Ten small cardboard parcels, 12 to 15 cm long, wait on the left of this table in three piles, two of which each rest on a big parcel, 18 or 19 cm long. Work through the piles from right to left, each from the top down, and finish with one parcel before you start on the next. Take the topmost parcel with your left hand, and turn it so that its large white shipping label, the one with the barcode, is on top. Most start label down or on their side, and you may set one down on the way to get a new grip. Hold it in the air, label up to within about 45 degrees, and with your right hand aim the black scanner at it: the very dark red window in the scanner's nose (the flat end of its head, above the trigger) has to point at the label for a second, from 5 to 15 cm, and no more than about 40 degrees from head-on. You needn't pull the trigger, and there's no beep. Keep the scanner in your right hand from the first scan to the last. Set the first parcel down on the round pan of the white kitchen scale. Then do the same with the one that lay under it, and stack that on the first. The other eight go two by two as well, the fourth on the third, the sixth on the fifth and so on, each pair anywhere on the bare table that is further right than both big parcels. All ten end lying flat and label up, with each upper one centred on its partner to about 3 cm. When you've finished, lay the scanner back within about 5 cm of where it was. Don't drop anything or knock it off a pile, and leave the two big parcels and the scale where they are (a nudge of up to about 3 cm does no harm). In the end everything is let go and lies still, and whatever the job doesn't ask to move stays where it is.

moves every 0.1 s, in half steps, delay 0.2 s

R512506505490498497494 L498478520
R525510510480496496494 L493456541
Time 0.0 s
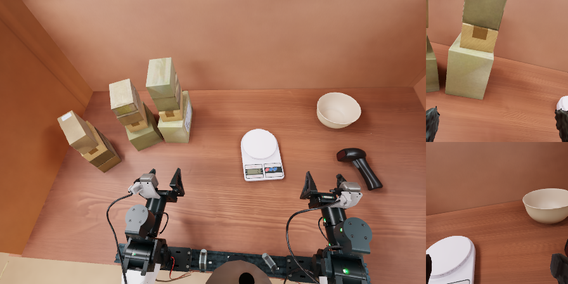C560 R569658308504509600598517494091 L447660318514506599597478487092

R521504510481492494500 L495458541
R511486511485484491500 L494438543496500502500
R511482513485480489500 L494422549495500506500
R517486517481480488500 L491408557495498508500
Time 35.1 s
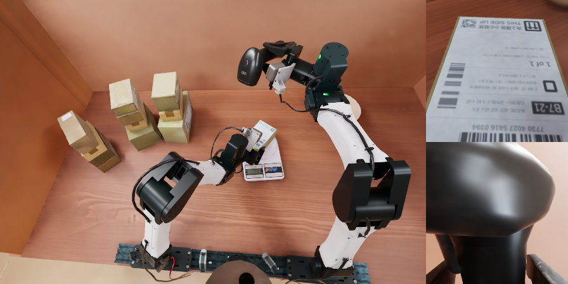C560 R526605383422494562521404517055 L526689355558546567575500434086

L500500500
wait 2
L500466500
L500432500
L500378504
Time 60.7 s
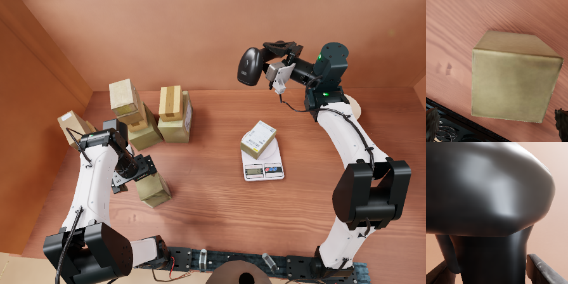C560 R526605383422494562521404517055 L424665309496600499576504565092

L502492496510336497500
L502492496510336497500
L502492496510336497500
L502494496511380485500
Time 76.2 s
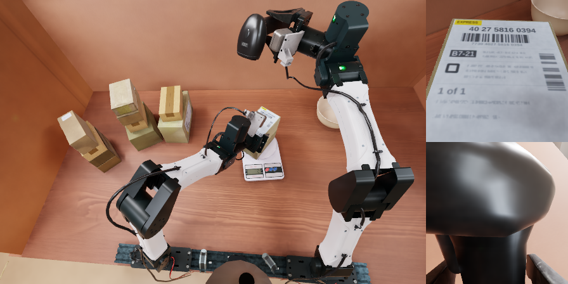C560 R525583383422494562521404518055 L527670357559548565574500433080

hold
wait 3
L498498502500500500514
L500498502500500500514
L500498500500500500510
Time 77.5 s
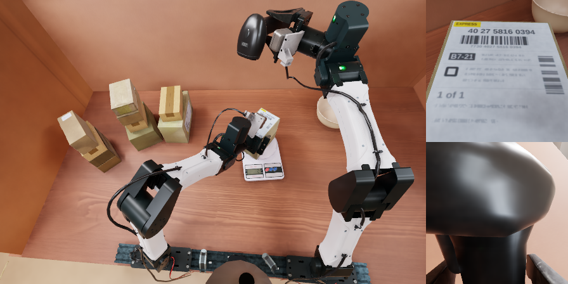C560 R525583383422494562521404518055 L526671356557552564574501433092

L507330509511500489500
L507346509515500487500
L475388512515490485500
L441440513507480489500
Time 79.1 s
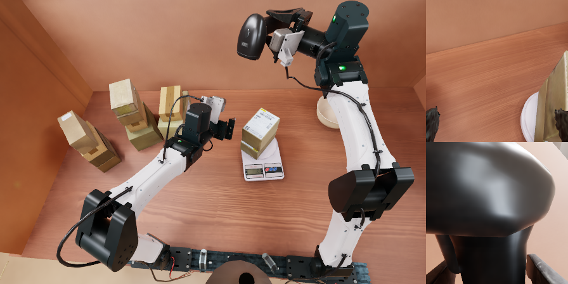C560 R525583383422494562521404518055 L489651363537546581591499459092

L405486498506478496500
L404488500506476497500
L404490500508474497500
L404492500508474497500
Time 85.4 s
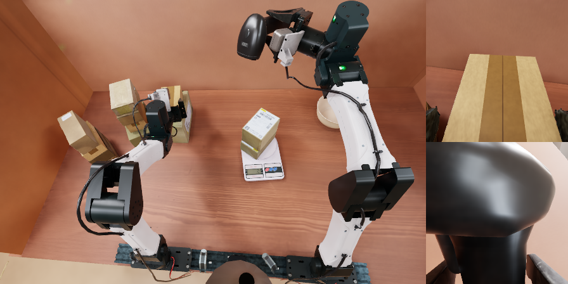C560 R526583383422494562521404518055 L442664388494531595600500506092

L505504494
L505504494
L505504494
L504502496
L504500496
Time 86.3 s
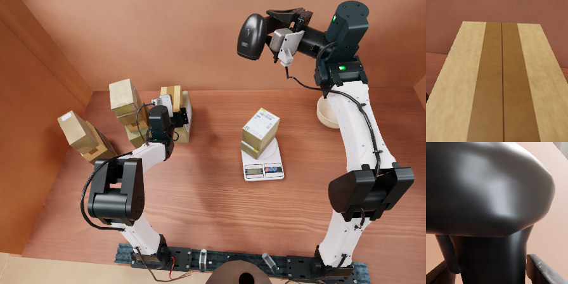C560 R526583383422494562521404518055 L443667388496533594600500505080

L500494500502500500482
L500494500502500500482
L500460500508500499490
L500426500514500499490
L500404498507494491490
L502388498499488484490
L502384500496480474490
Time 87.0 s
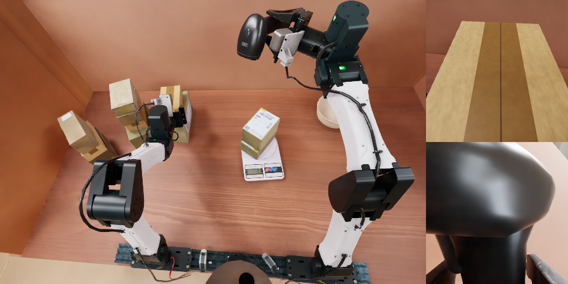C560 R526583383422494562521404518055 L443664385495539592600500505080

L506378499497472468490
L509390489497468464490
L510402481495464464490
L509412469493462464490
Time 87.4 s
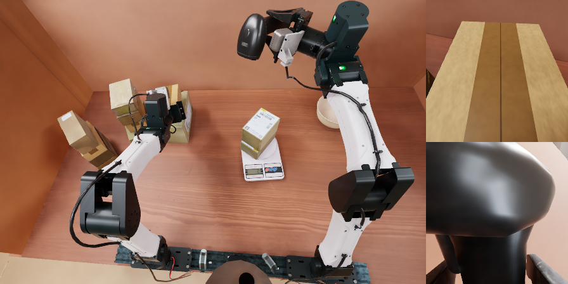C560 R526583383422494562521404518055 L444656381492554584598490516080

L509416463493462464490
L508420457495460464490
L510424453495460464490
L510432447493460464490
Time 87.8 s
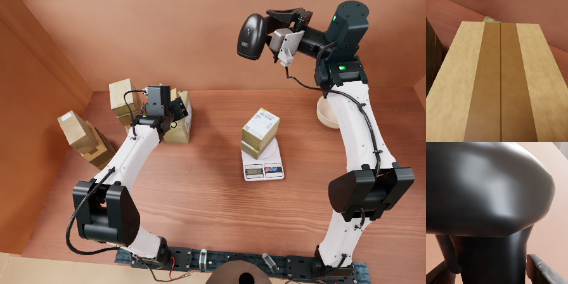C560 R526583383422494562521404518055 L447652371489569571592481533080

L509438445493460466490
L507446443493460466490
L509452443493460466490
L507460443491460465490
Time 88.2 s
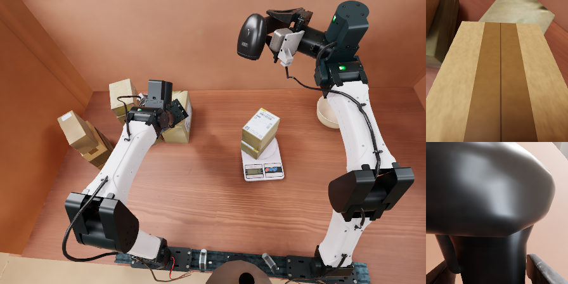C560 R526583383422494562521404518055 L448650358487581557582476552080

L509466445489462465490
L508476449489462465490
L504484453489462467490
L498492458487460467490
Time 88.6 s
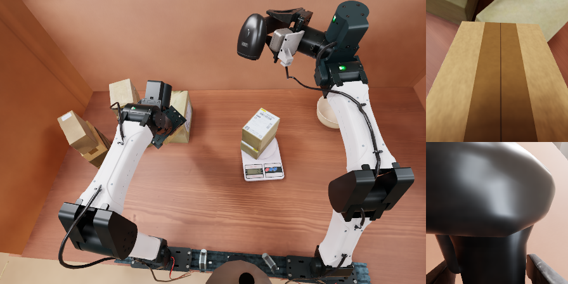C560 R526583383422494562521404518055 L449650347491589544569474567080

L493500460483460467490
L487510469483458467490
L488518473481460467490
L490532477477460468490
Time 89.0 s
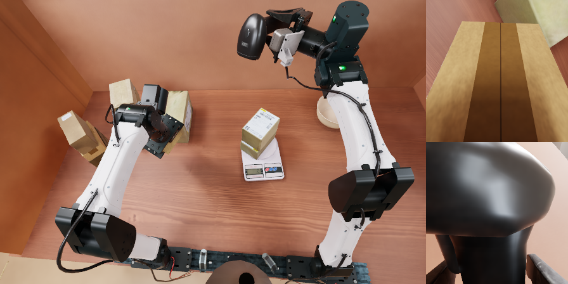C560 R526583383422494562521404518055 L449653339498595531553475581080

L490546477473462468490
L491558485471462468490
L491568489467462469490
L495572492467462467490
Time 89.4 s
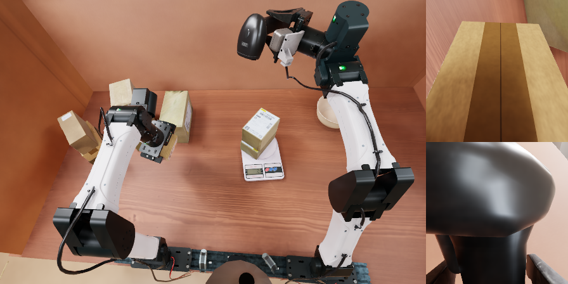C560 R526583383422494562521404518055 L446657336508597522533477592080

L498570496467462467490
L500564498469462467490
L502562502471462466490
L504542502478472476490
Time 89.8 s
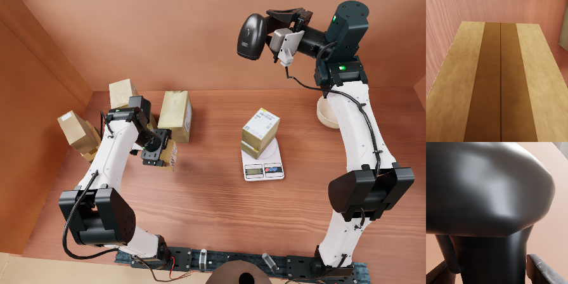C560 R526583383422494562521404518055 L445669334522597506512491599080

L506538503485480483490
L506536503491486489490
L502540500491488491490
L498540498487488493490
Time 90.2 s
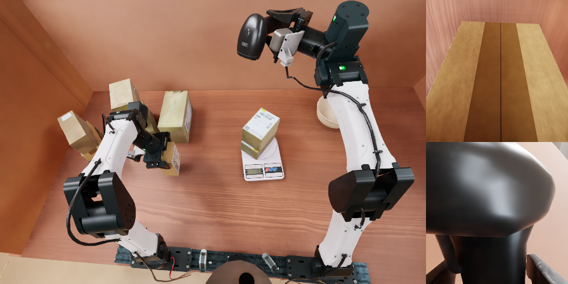C560 R526583383422494562521404518055 L445674335529596504504494600080

L498534498490490495490
L498530500492490495490
L498530498492490495490
L498530500490490495490
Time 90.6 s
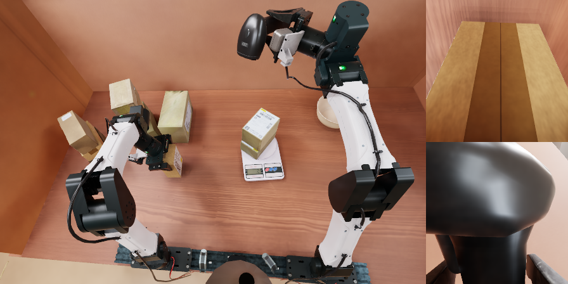C560 R526583383422494562521404518055 L446678334531595503502496600080

L498530498490492497490
L498524500492492497490
L496516500492492497490
L496514500492492497490
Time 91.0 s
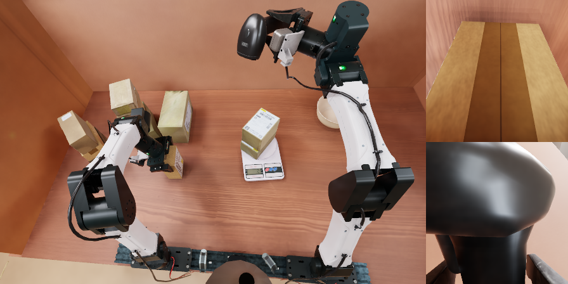C560 R526583383422494562521404518055 L446680334532595502501497600080

L496514500492492497490
L498512500494492499490
L498512500494494499490
L498508500494494499490
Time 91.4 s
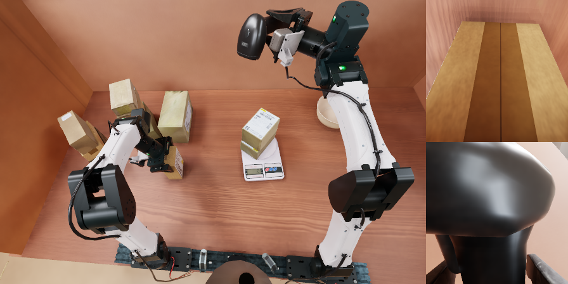C560 R526583383422494562521404518055 L446681334532595502500498600080

L498506500
hold
L500498502
hold
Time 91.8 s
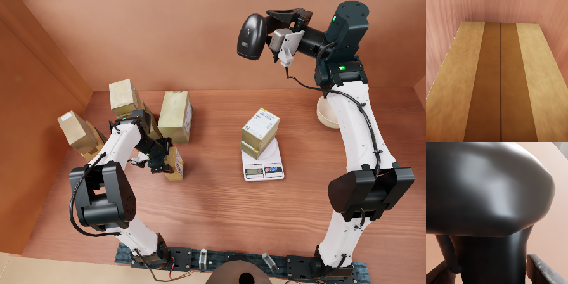C560 R526583383422494562521404518055 L445682334533595500497501600080

hold
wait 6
L500498502502500500514
L500498502502500500513
L500498500500500500510
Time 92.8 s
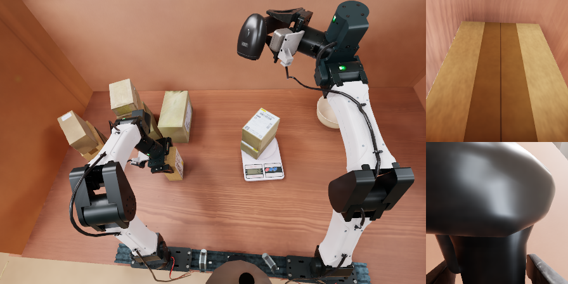C560 R526583383422494562521404518055 L445682334533594500497501600087

hold
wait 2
L497470506
L497442508
L497430510503500514500
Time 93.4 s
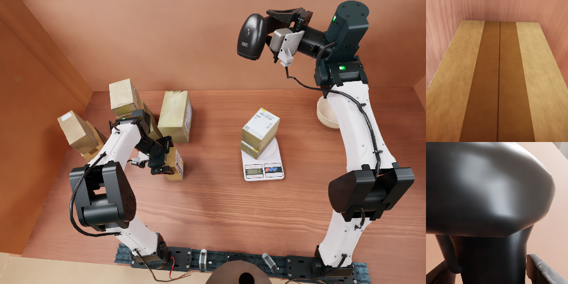C560 R526583383422494562521404518055 L446681334533594500497501600092

L497434506502502528500
L494436499501500540500
L494432499504500546500
L488432495504498550500
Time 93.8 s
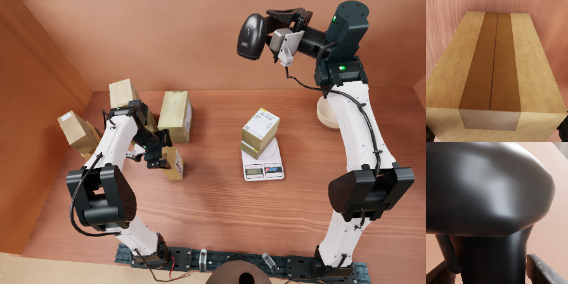C560 R526583383422494562521404518055 L446669336523597498498502600092

L484430495504498552500
L484450497509542539500
L484472501512586525500
L484488497507624515500
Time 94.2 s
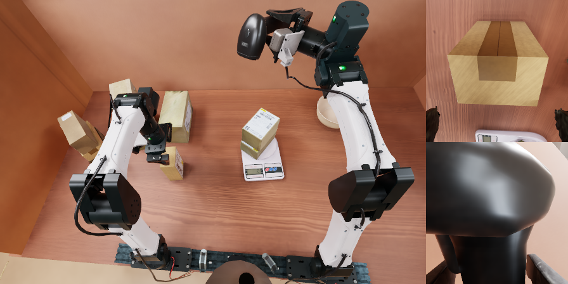C560 R526583383422494562521404518055 L446661335505600499502501600092

L490490495505646512500
L494490495505658508500
L496490496505662508500
L498490496504664506500
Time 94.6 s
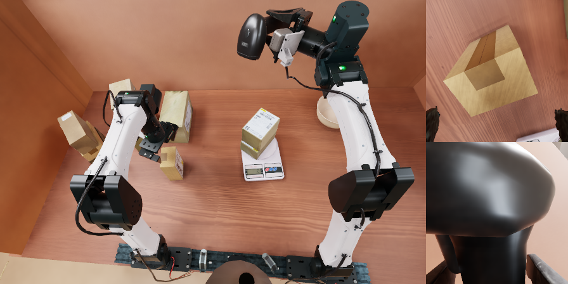C560 R526583383422494562521404518055 L444661335502600500558499581092

L498490496504666506500
L500490496504668506500
L499490494504668506500
L499490494504668506500
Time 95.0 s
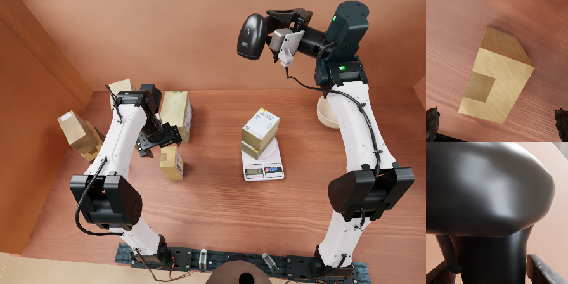C560 R526583383422494562521404518055 L444661335503600500600497508092

L499490494503668506500
L499490494503668506500
L502490496502668504500
L502490496502668504500
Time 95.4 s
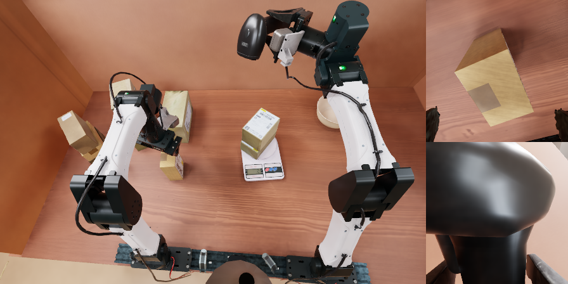C560 R526583383422494562521404518055 L443661335503600499576497435092

L502490496504668504500
L500490498499622514500
L500492496498578526500
L498494498499542538500
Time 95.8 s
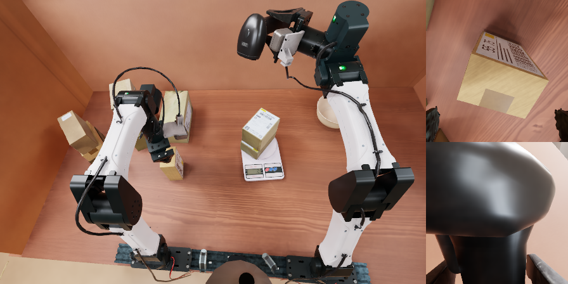C560 R526583383422494562521404518055 L442661335500600497518498402092

L492500499498522548500
L486508499497512554500
L482514502497504556500
L482520502498500548500
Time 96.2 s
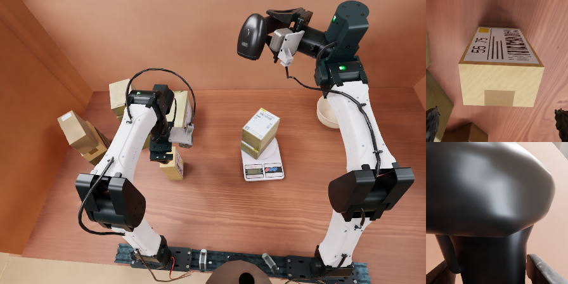C560 R526583383422494562521404518055 L444661334480598498503498400092

L482518502499498538500
L484520497499498530500
L488526495496500526500
L489530493496500526500
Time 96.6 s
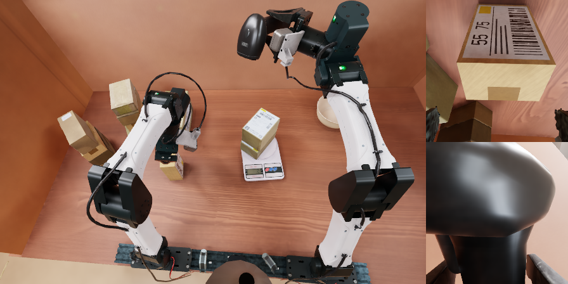C560 R526583383422494562521404518055 L442662335465594498504500400092

L493526493496502520500
L494518495497502516500
L496514494497502512500
L496512494497502510500
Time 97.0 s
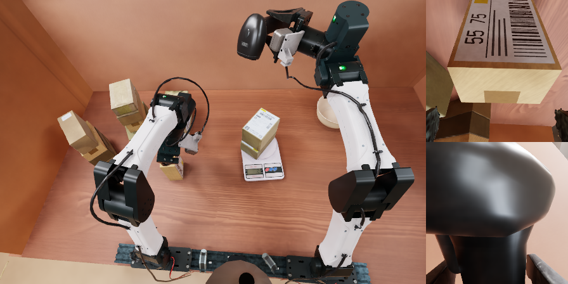C560 R526583383422494562521404518055 L441664335458591497505499400092

L497514494495502508500
L497514494495502506500
L500512496497502506500
L500506496
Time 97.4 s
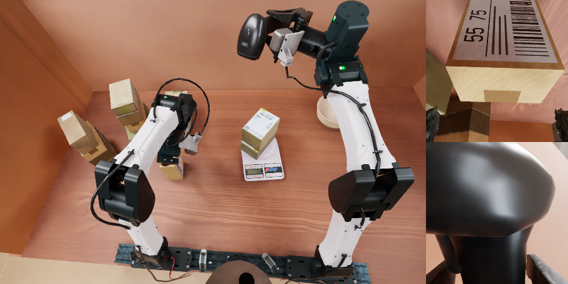C560 R526583383422494562521404518055 L441665334456590497505499400092

hold
hold
hold
hold
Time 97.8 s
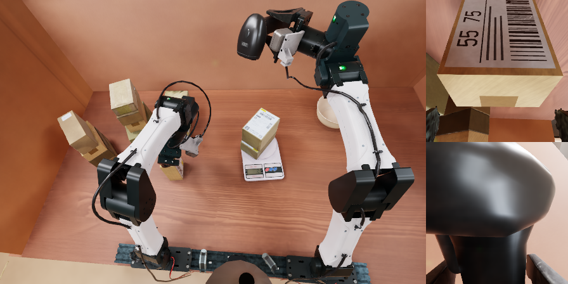C560 R526583383422494562521404518055 L441666334454589496504498400092

L500504502
L502508502504500500500
L502512502
L500510498
L500508498
L500510500
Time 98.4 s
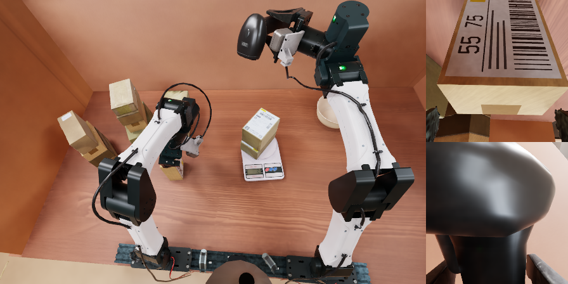C560 R526583383422494562521404518055 L441668334454589497504499400092

L500514498
L500516498
L500532498
L500546500
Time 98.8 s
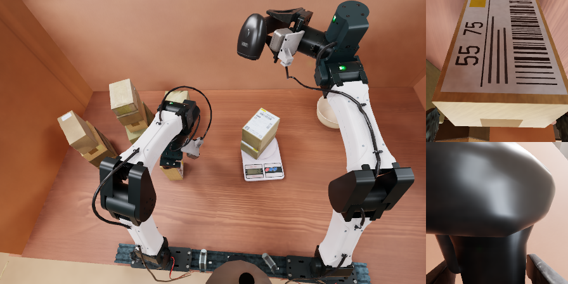C560 R526583383422494562521404518055 L441671334454589497504499400092

L500554496
L499558494
L499538494
L500518496
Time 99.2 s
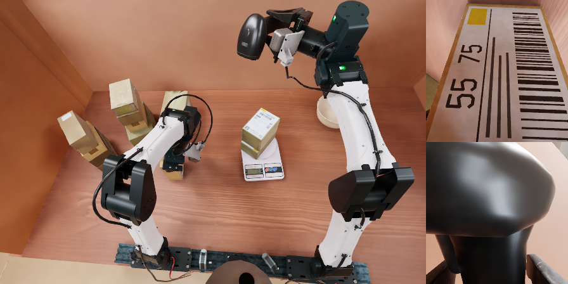C560 R526583383422494562521404518055 L441680335454589499504501400092

L502502500500500500470
L502498502500500500470
L502500502500500500482
L502500502500500500482
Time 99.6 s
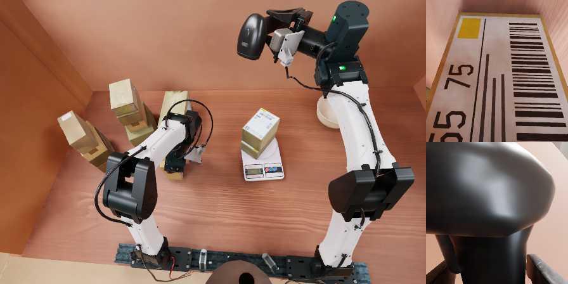C560 R526583383422494562521404518055 L441682334454589498504500400080

L500498502500500500482
L500468502
L502440502
L503438510
L511450517517490483490
L513460513520484470490
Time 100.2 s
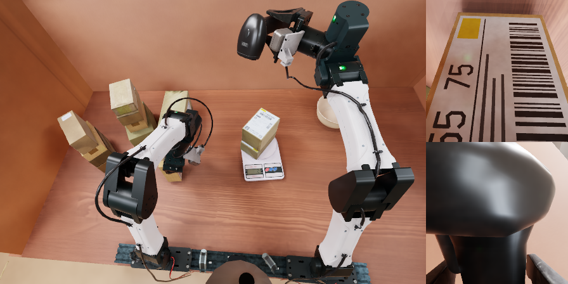C560 R526583383422494562521404518055 L441678333453588495504497400080

L523458508523476460490
L529448510526472454490
L539444511528470451490
L545446514530470449490
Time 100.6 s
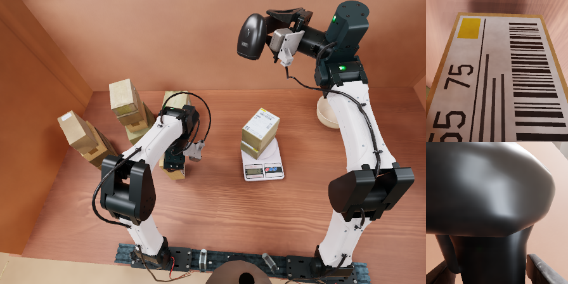C560 R526583383422494562521404518055 L443676333464593495512499401080

L551446512530470449490
L553446510528470449490
R490510497500498500490 L552446504526470450490
R481520494500496500490 L552448500524470448490
